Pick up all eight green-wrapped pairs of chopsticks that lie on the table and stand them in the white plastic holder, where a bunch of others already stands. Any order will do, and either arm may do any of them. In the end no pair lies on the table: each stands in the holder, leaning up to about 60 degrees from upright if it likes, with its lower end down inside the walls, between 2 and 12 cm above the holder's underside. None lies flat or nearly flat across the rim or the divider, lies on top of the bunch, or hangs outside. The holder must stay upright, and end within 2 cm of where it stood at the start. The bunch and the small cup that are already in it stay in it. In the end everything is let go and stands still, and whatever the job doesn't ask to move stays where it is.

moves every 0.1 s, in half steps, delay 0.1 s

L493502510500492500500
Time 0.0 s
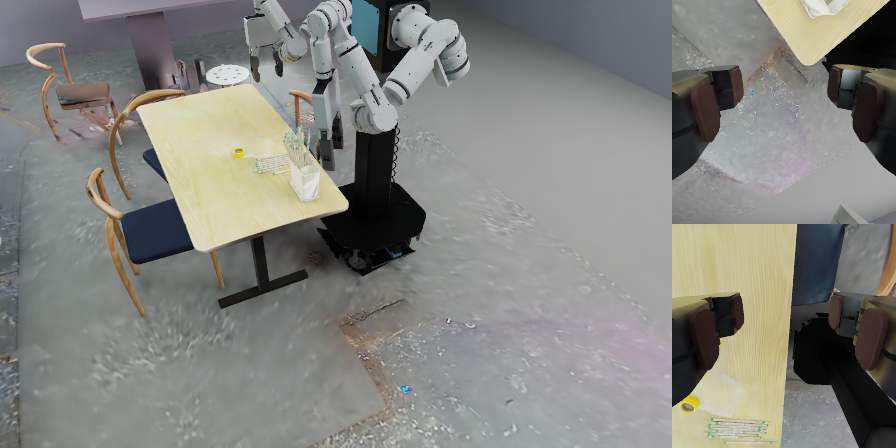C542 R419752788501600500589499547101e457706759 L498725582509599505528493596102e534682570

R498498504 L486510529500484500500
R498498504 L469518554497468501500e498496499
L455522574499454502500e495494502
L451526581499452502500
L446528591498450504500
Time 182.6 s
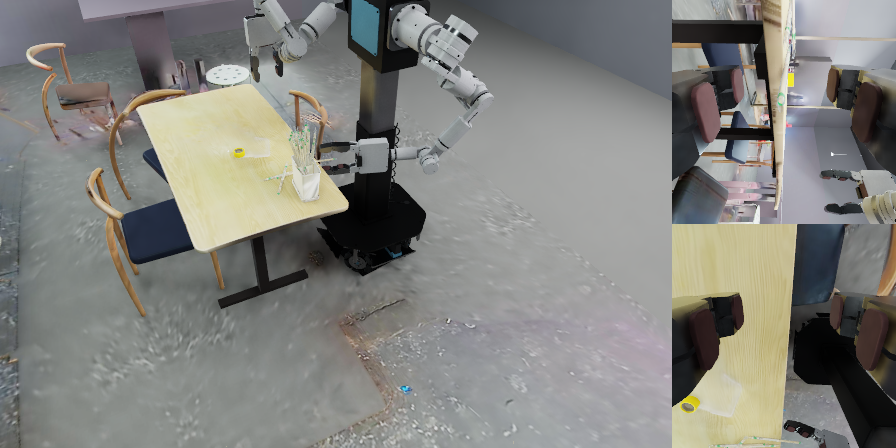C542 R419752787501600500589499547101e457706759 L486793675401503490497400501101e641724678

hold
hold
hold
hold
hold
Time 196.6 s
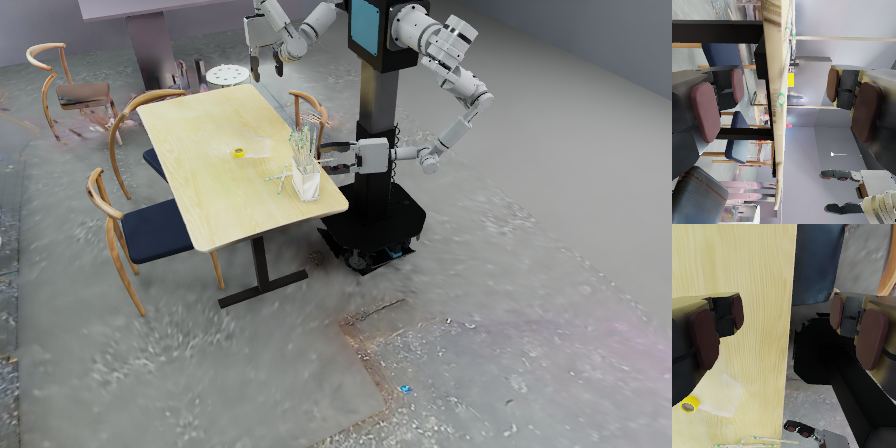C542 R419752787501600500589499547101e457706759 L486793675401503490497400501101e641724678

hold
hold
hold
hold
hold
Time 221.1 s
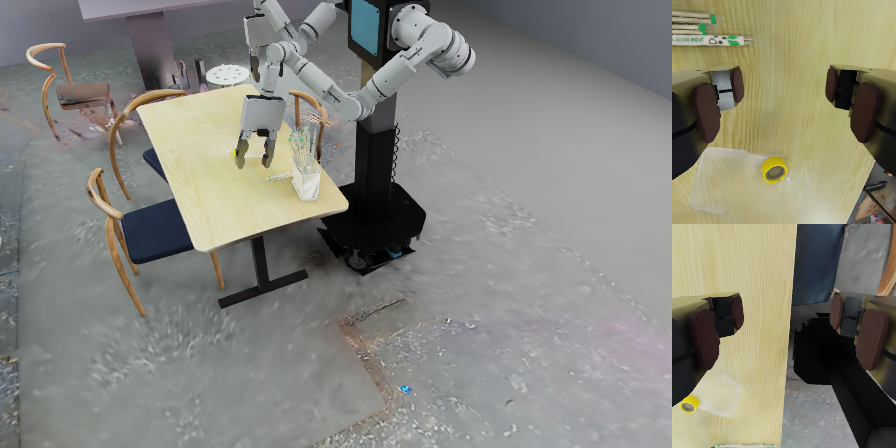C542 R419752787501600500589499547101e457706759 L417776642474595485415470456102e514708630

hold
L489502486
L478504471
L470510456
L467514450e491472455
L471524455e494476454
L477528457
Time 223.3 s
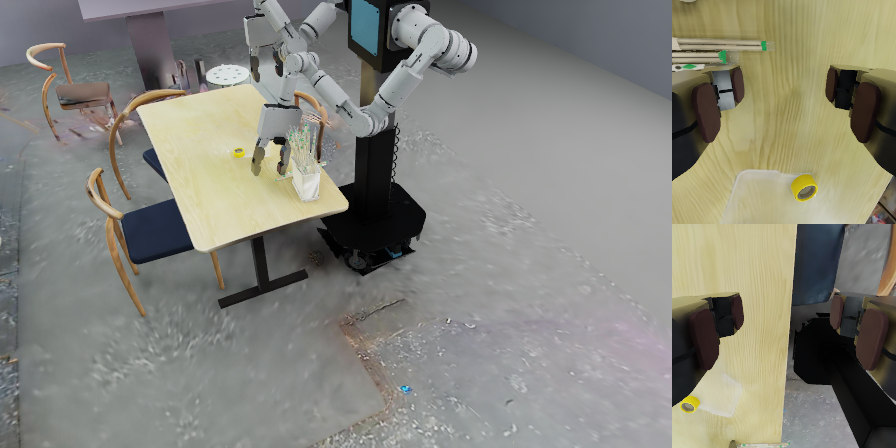C542 R419752787501600500589499547101e457706759 L432785642473595484416469456102e525721627

L504500502e511514528
L502490505
L500474500
L499470502
L497472501
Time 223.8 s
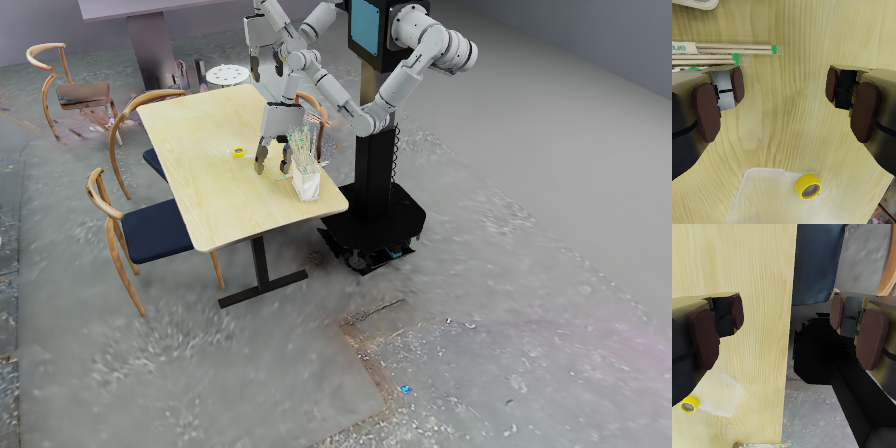C542 R419752787501600500589499547101e457706759 L435783643474595484416470455102e526723631

L498484499
L498494499
hold
hold
L497514501501502498500
L493526501
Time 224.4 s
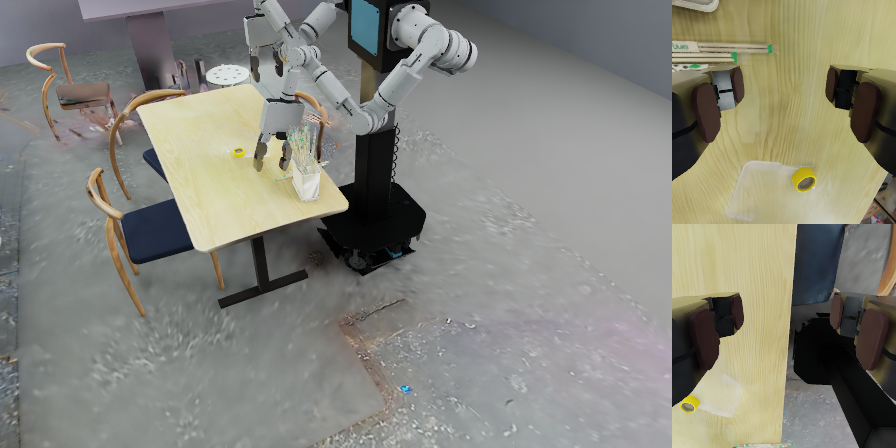C542 R419752787501600500589499547101e457706759 L434780643474595485416470455102e525722631

L494528499
L496526498501500498500
L502516501
L506510501
L514506507499500497500
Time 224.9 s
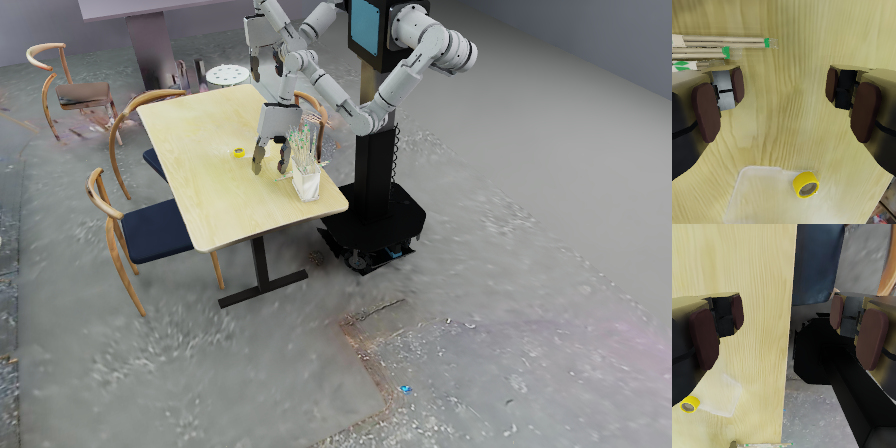C542 R419752787501600500589499547101e457706759 L433784643474595485415470456102e525722631

L519502512
L519502512
L519502512499500497500
L512502508
L503498504
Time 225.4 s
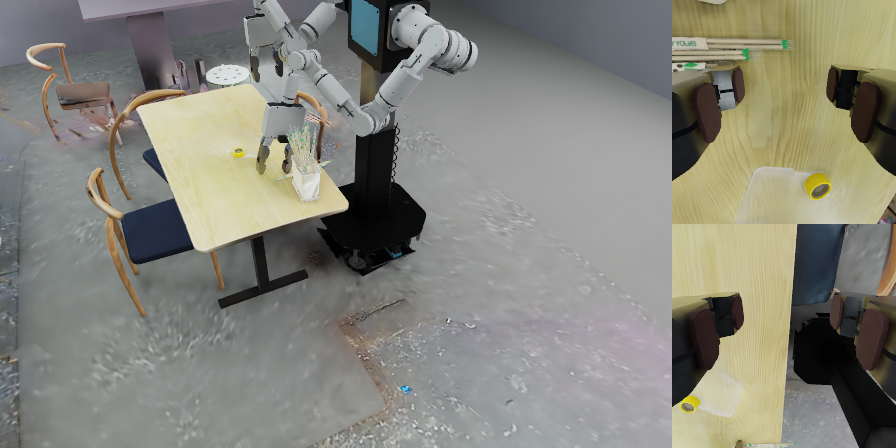C542 R419752787501600500589499547101e457706759 L437785645476596485415472457102e526723632

L500486500
L500474500
L500470500
L498472499
L497484501
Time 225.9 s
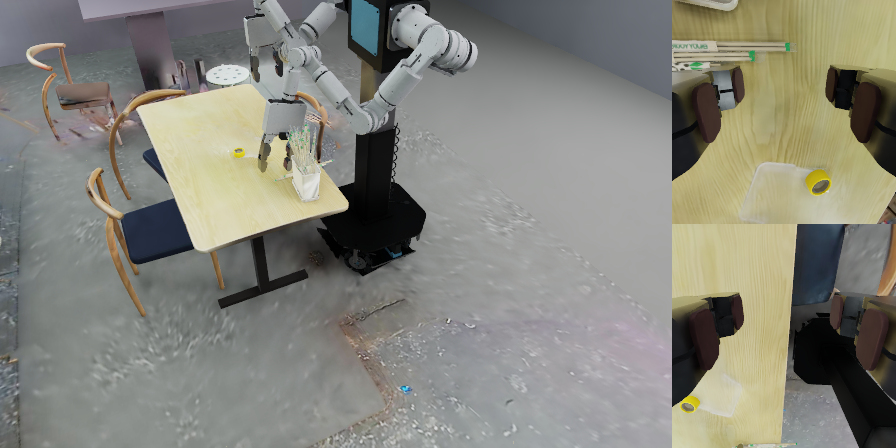C542 R419752787501600500589499547101e457706759 L438782646477596484414473456102e525722633

L499496502
hold
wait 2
L501488512503500499500
L501476525504502500500
L515454552513506497500
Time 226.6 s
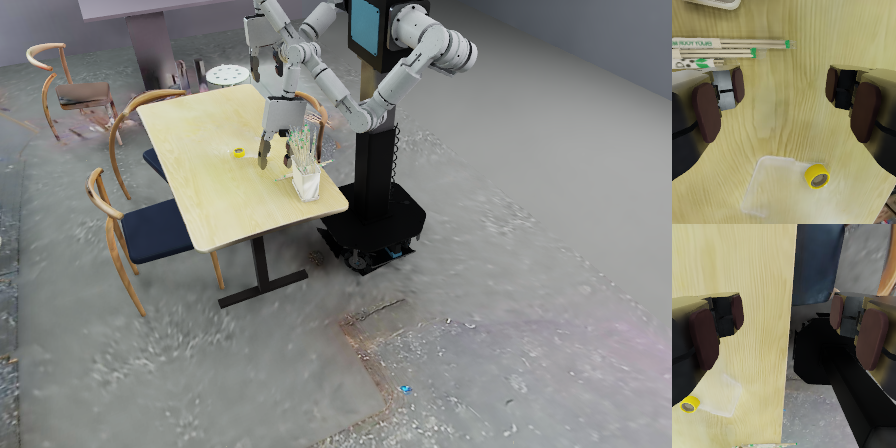C542 R419752787501600500589499547101e457706759 L438780647478596485414473456102e524721634

L530438575521512495500
L541424579526522493500
L553422573527528491500
L557420561531534491500e478468469
L560422550533542492500e479470456
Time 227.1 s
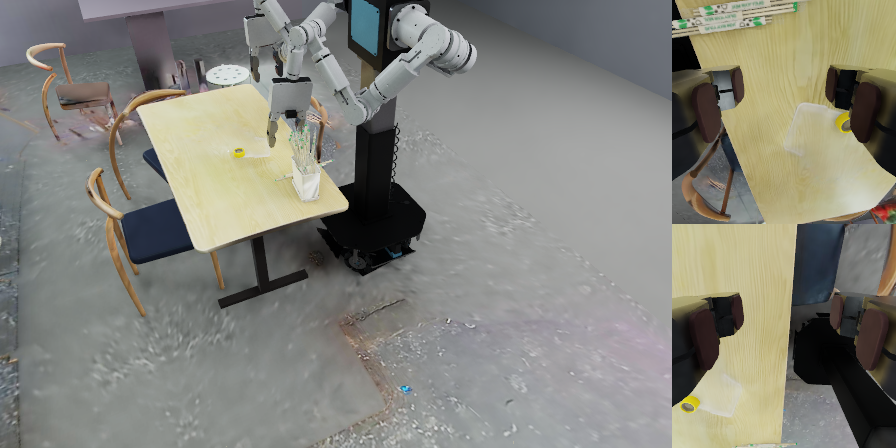C542 R419752787501600500589499547101e457706759 L449762667485598511406488469102e519715637

L562424528535544497500
L562428524538546501500
L564436516540548504500e510496436
L564438511541548507500e518502418
L564446496542544514500
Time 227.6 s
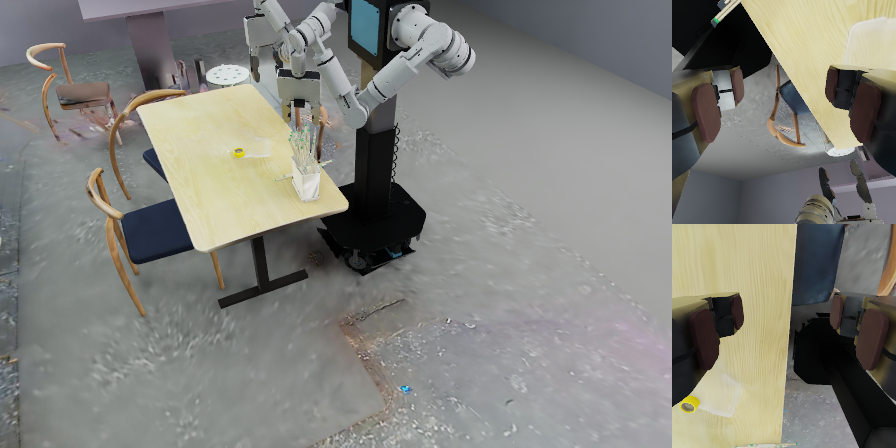C542 R419752787501600500589499547101e457706759 L467743675499588548401493511102e519712625

L563452498546542520500
L563462493548538526500e563546435
L563466491549534531500e577554435
L563482485548526535500
L562488488550520538500
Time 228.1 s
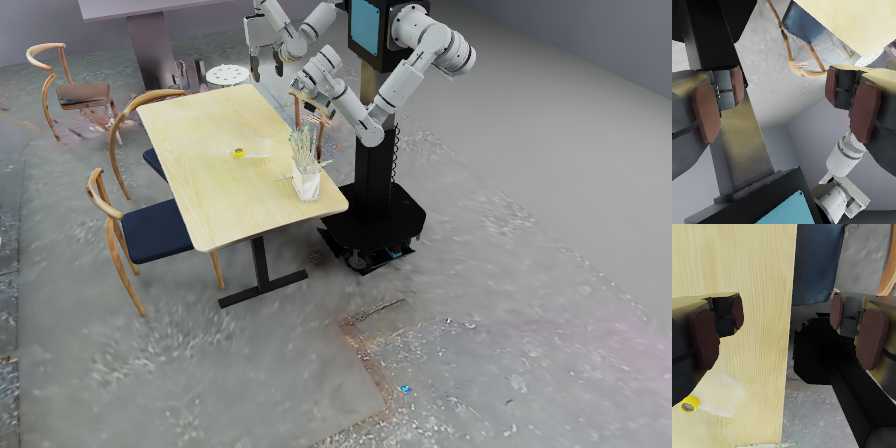C542 R419752787501600500589499547101e457706759 L484731675505560580418457538102e533721611

L559502489549510545500
L558514491548502546500
L555538498547490545500
L549558504545478545500
L540584513534466535500
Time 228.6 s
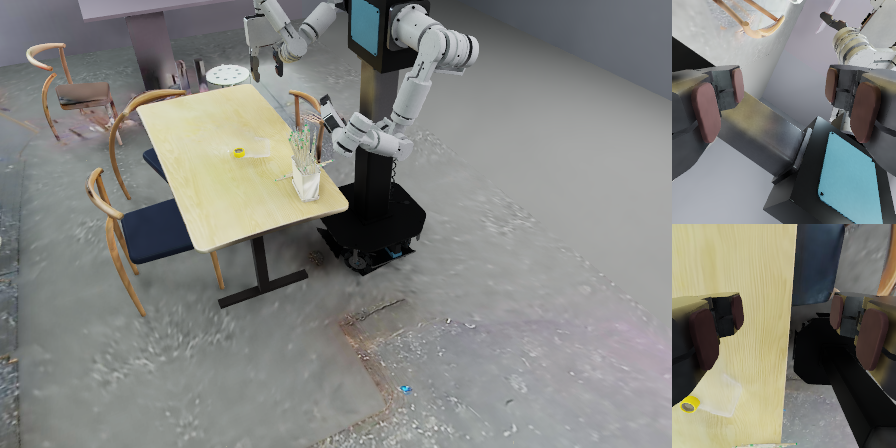C542 R419752787501600500589499547101e457706759 L499735673490520597451414512102e562740621

L527600522528458525500e649536618
L517610529519452512500e640514623
L511616532513450500500
L502612532509448495500
L497608530506444492500
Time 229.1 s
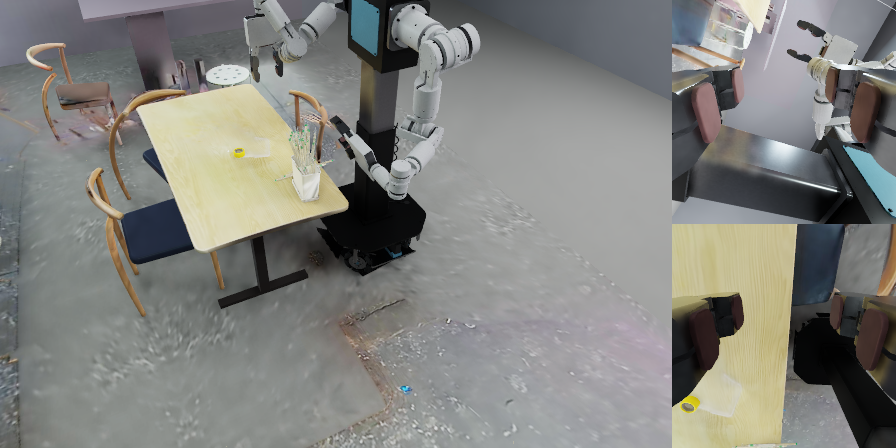C542 R419752787501600500589499547101e457706759 L503758679454498589471406483102e593747650

L494598521501438494500e591438645
L490588515496436494500e608418634
L496572504491436496500
L496558494485434499500
L501540485478436500500e632396550
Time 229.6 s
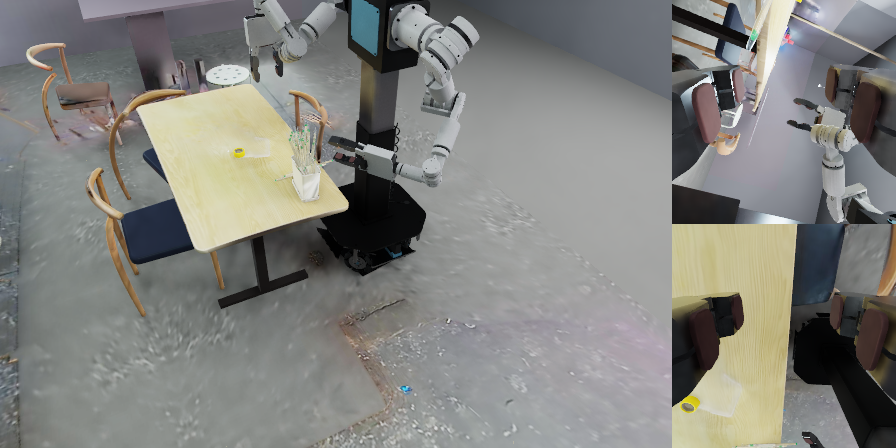C542 R419752787501600500589499547101e457706759 L498784680410502543486405473102e621729686

L503528481472438502500e597418530
L498512477470450501500
L494508472471458499500
L487498476479472501500e514492498
L483500489492486498500e511502492
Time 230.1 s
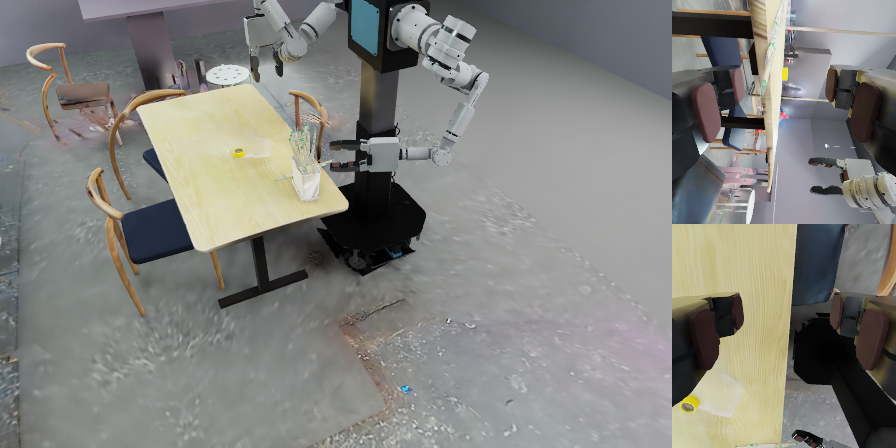C542 R419752787501600500589499547101e457706759 L496788672400503495497400498102e639713694

L489498495494494499500
hold
hold
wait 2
L496508500500500500477
L492516498500500500477
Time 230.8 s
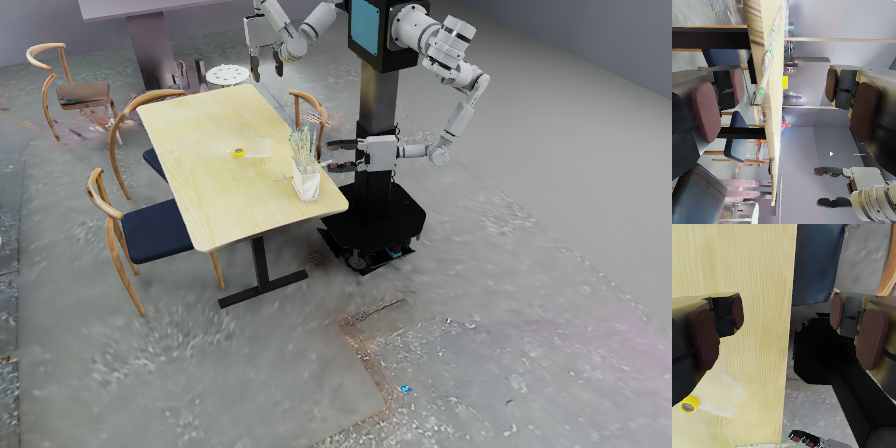C542 R419752787501600500589499547101e457706759 L494788672401503490496400501088e640714693

L490524497500500500477e507526468
L486524497500500500480e510532458
L489520504502502501486
L491512500502500501483
L496506498500500500493
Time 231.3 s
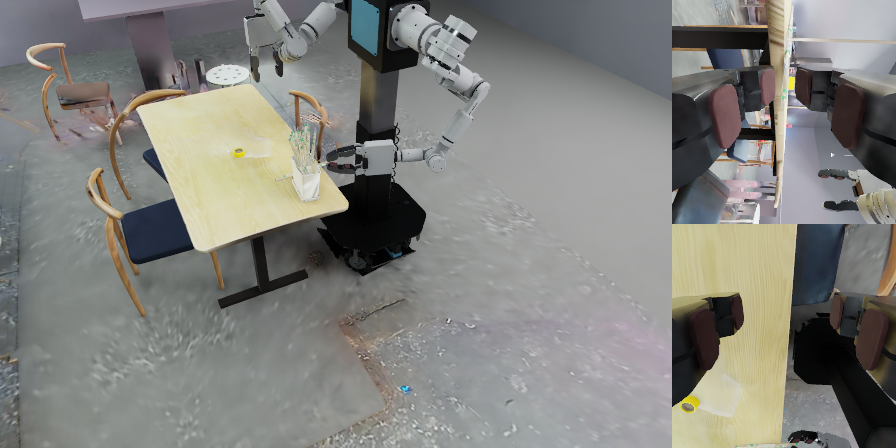C542 R419752787501600500589499547101e457706759 L492793671401504490496400500033e640719687

L498500499500500500491e522510464
L500500500500500500496e528512456
L501502507
hold
L500500500e512504481
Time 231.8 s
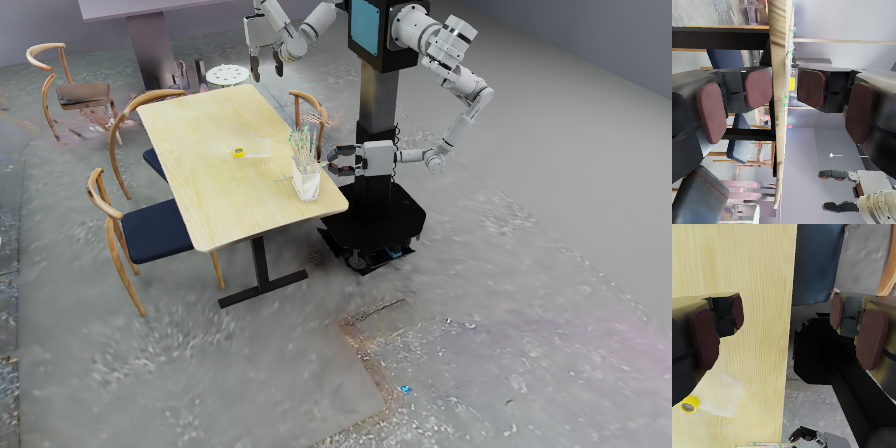C542 R419752787501600500589499547101e457706759 L491794671401503490497400500018e642721682

Le515506474
L500500504
L496496509
L494492513
L493484514
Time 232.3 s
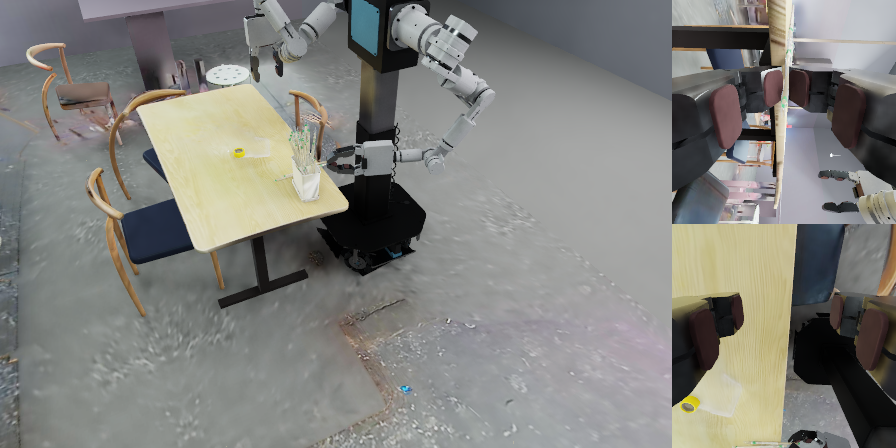C542 R419752787501600500589499547101e457706759 L490793671401503490497400500017e643721680

L494478513
L498486508e514496489
L501494503e512502486
hold
hold
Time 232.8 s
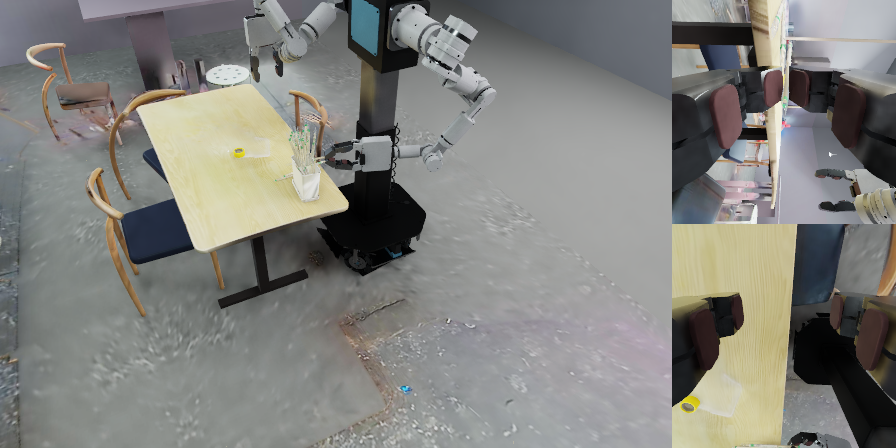C542 R419752787501600500589499547101e457706759 L489789674401503490497400500017e644720680

hold
hold
hold
hold
hold
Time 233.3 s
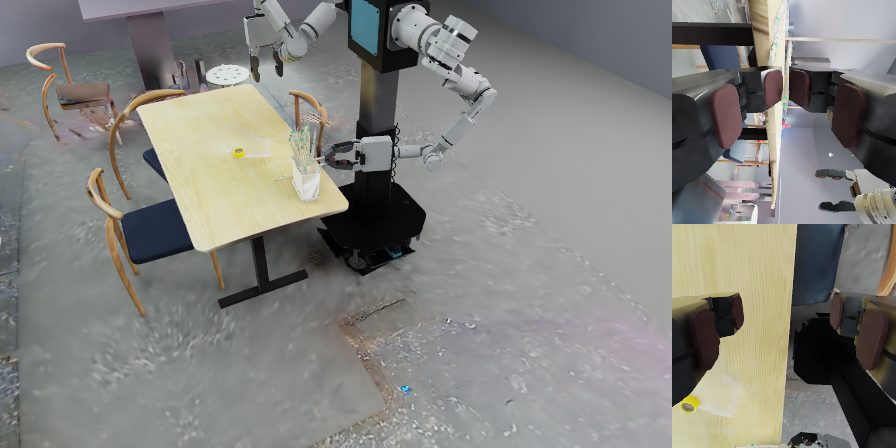C542 R419752787501600500589499547101e457706759 L489789674401503490497400500017e645720679

hold
hold
L499486497500506500500
L501470494499512502500
L506450483497528505500
L506444474496540507500
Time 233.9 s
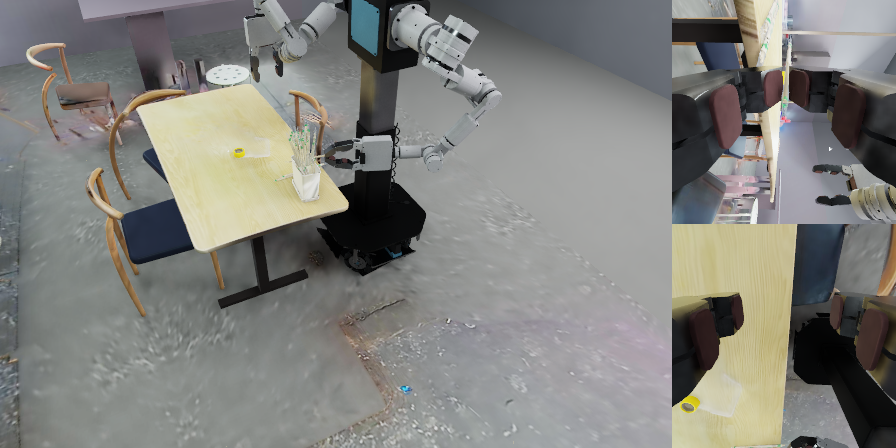C542 R419752787501600500589499547101e457706759 L489785673400502497498400501017e649720670

L507444468493546510500
L505446462493550510500
L504454455492550507500
L503460448488548505500e460490302
L504466442487548498500e446470311
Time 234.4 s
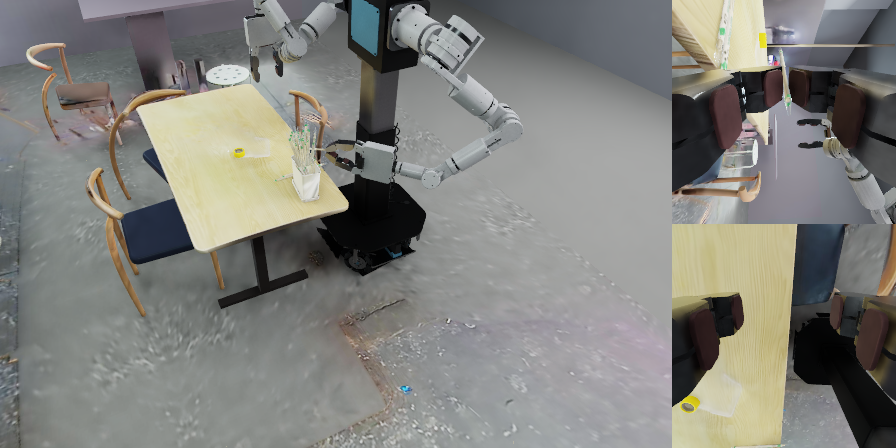C542 R419752787501600500589499547101e457706759 L491773663408497539504400503017e653722618

L502472438485548495500
L502476438483546489500
L501478436481542484500
L502480436478540482500
L503480439476540481500
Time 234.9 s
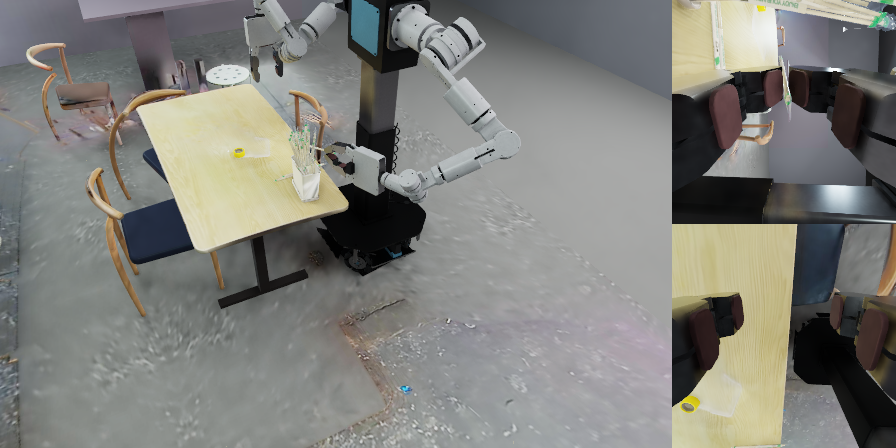C542 R419752787501600500589499547101e457706759 L492765647432512572498401514017e633707573

L501476440477540480500
L498472437477538480500
L495462437476538481500
L493458438476538481500
L492448440478536485500
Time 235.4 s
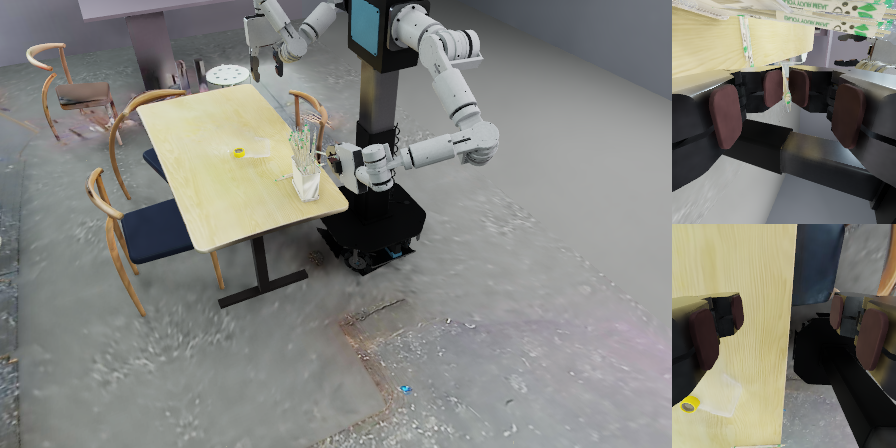C542 R419752787501600500589499547101e457706759 L495759632468540586486408537017e605688553

L492440440480536486500
L493432441482536487500
L492424440484536488500
L495418442483532489500
L494410445484528492500
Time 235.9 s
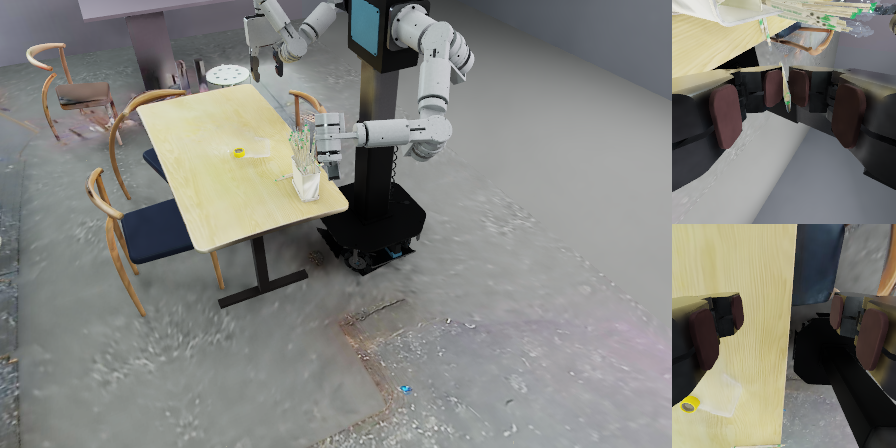C542 R419752787501600500589499547101e457706759 L497744616504556583488418556017e569681552

L495406446485522495500
L495402451487518496500
L494402453484508496500e439430524
L493400456484500496500e459436520
L489406459480488495500
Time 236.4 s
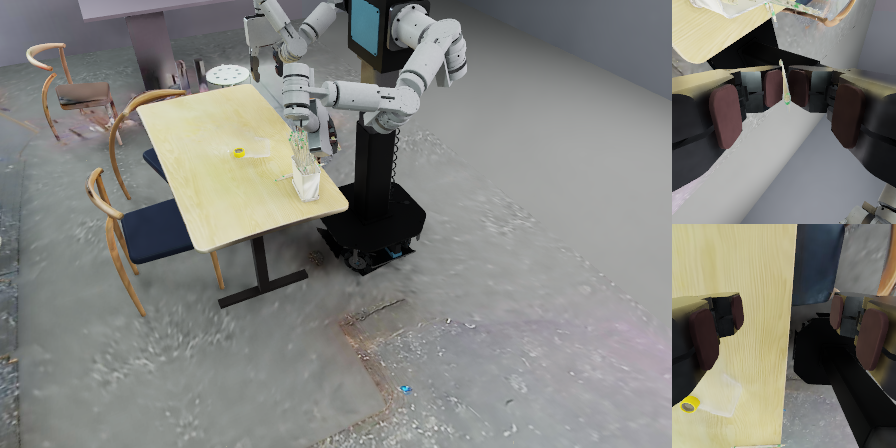C542 R419752787501600500589499547101e457706759 L497720602520566572492428569017e546663557

L486412466475476492500
L486436471472470488500
L480456481475464488500e489510508
L479474492478462487500
L483488494478462487500
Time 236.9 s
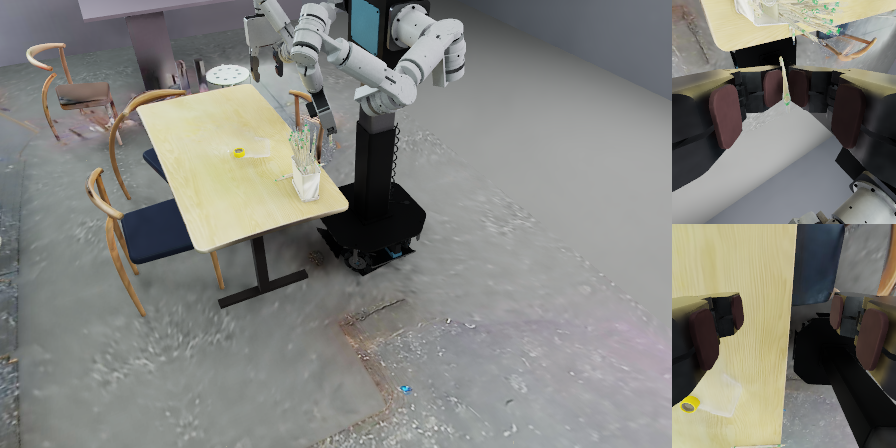C542 R419752787501600500589499547101e457706759 L493702594510580559464448577017e544656559

L484502496478460485500
L483508498480458486500e497520501
L484516501481458484500e488530507
L480522508483460485500
L484532510483462485500
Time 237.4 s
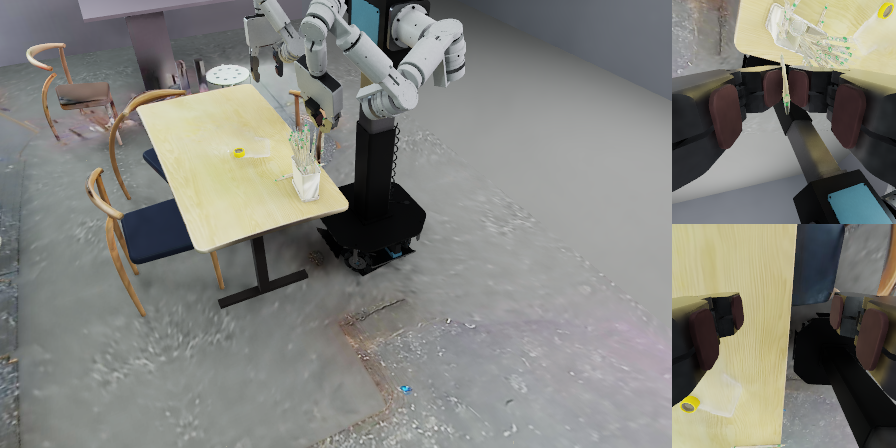C542 R419752787501600500589499547101e457706759 L488704594502589546429469563017e545659558

L487538509485464486500
L491534509489478490500e482536513
L494530508494490495500e478538518
L495516511
L501504503
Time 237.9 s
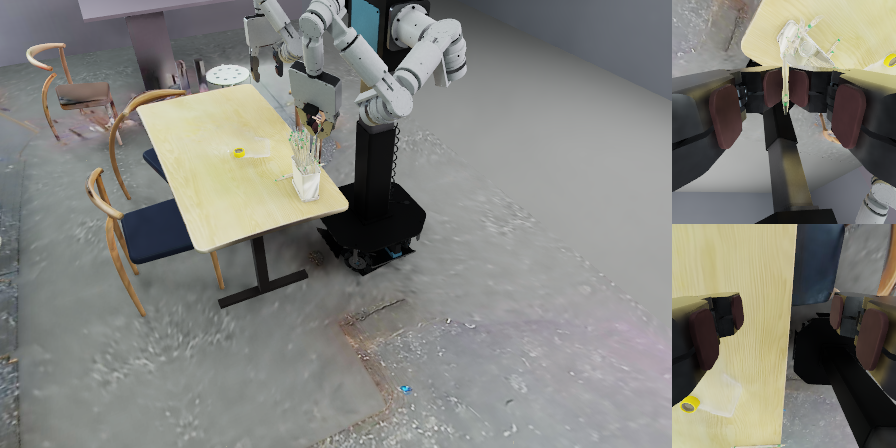C542 R419752787501600500589499547101e457706759 L485711596501593537414482548017e542665560

hold
hold
L500504513501498503500
L502506528504498504500
L504518538504500504500
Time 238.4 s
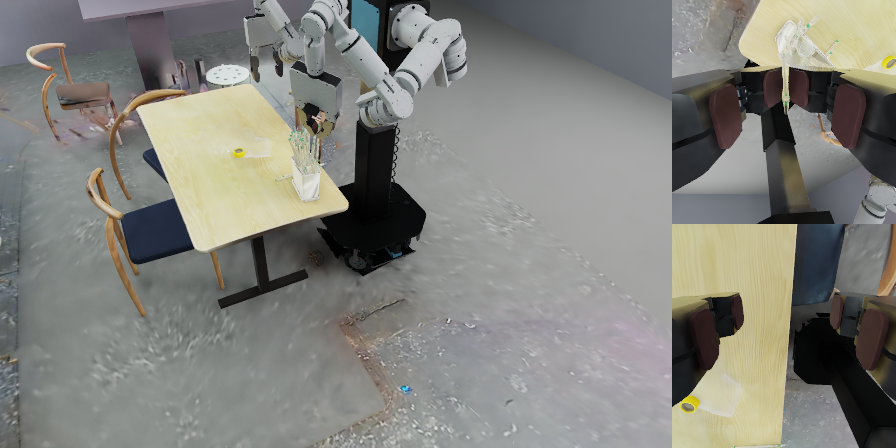C542 R419752787501600500589499547101e457706759 L485712598500593537414481547017e543667560

L502528541504500506500e505554507
L499540529e501556512
L497548519
L497552514
L497552514
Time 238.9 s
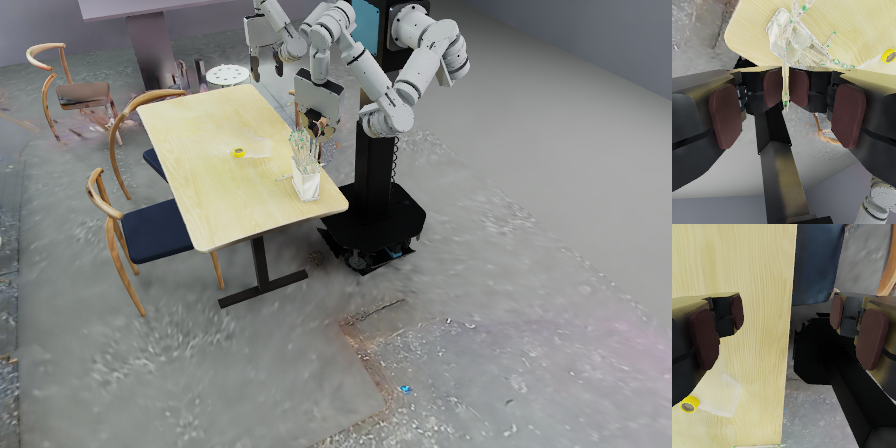C542 R419752787501600500589499547101e457706759 L485721605497592539414477546017e545679561

L496554516
L496554516
L497550514
L498544513
L498534508
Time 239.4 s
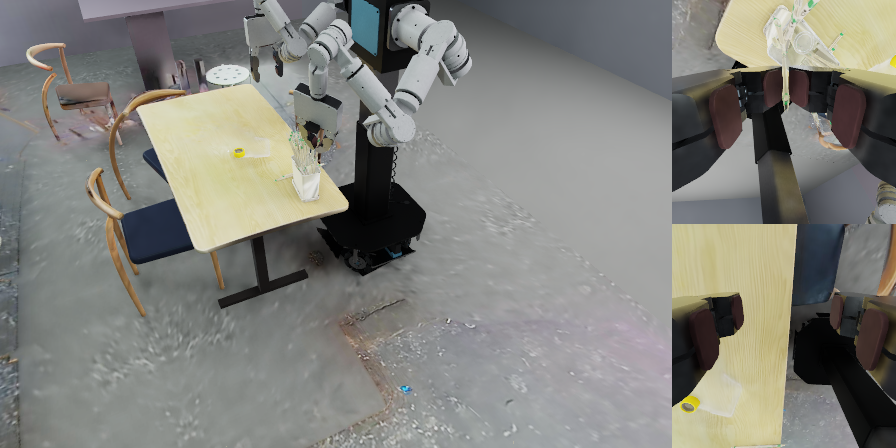C542 R419752787501600500589499547101e457706759 L484734609497592539414477546017e547688563

L499528506
L500516504
L501504503
hold
hold
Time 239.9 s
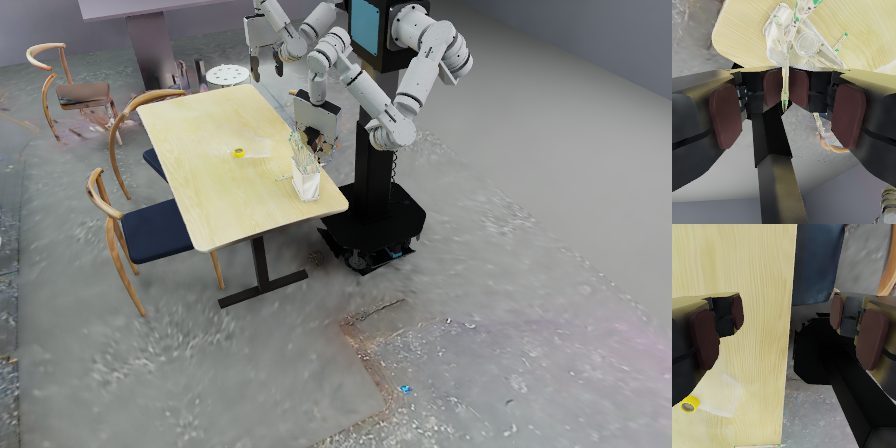C542 R419752787501600500589499547101e457706759 L483739610497592539414478546017e548691564

L500500500500500500511
L501500498500500500511
L500500500500500500507
L500498500500500500511
L502482496
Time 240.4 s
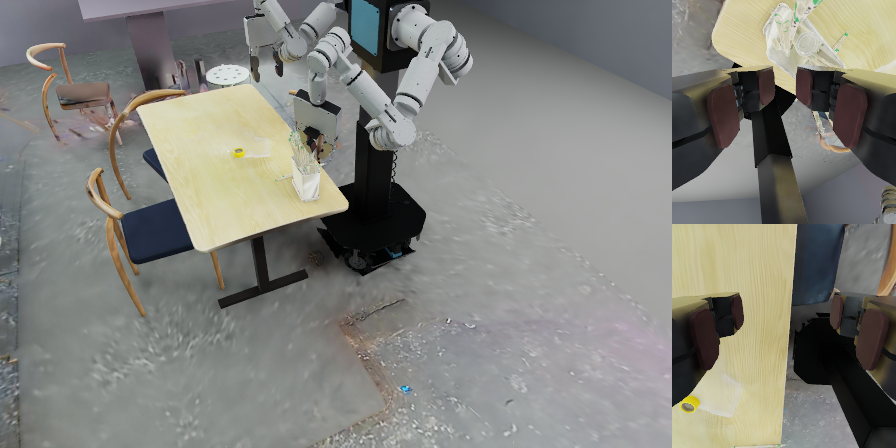C542 R419752787501600500589499547101e457706759 L483739610497592539414478546029e548691564

L504466493
L502442487500500500506
L504424484
L482420491496492498518
L458422499492484494523
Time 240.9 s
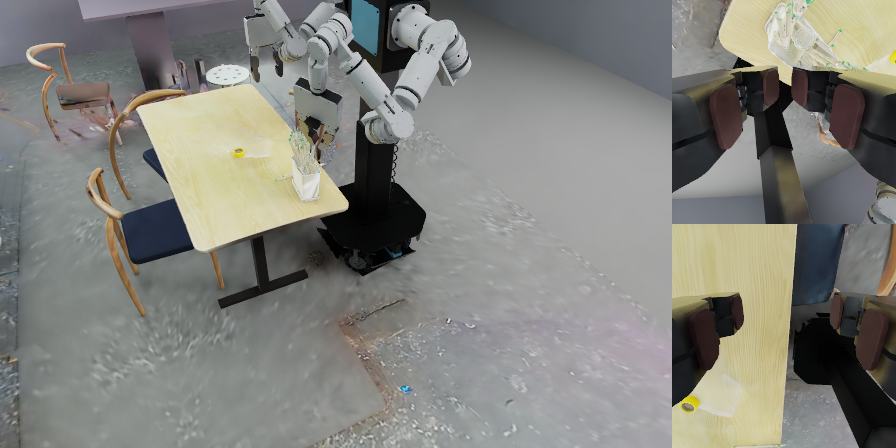C542 R419752787501600500589499547101e457706759 L485729608498592539414478546024e545684563

L420444516485476490540
L394466526480470490540
L384478532481472493532
L383484529483472494518e406448594
L383494529482472496506e413458604
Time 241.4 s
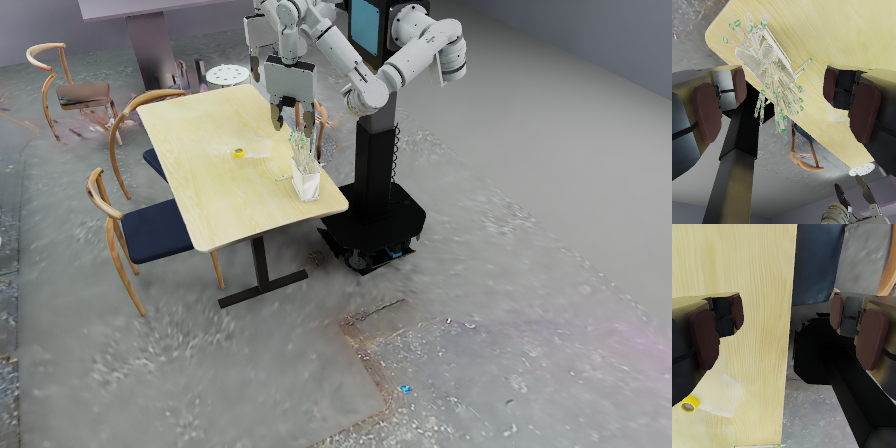C542 R419752787501600500589499547101e457706759 L463717611497596526404490527095e526665573

L383502538481472497500
L393520541480468499500
L403538552479464498500
L423560556476462499500
L438574572478460500500
